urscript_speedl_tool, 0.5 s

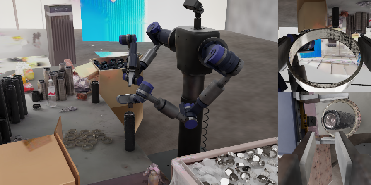R -57 583 1751, -8 78 -62, -19 60 78, 21. L -74 663 1720, -24 33 91, -97 0 -26, 68. Camera 974, 0 34 94, 100 0 0

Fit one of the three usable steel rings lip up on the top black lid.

speedl(in_tool([-0.005, -0.001, -0.015, -0.01, -0.03, -0.17]), a=5) # right
rq_move(194) # right
speedl(in_tool([0.000, 0.000, 0.000, 0.00, 0.02, 0.38]), a=5) # left
rq_move(79) # left
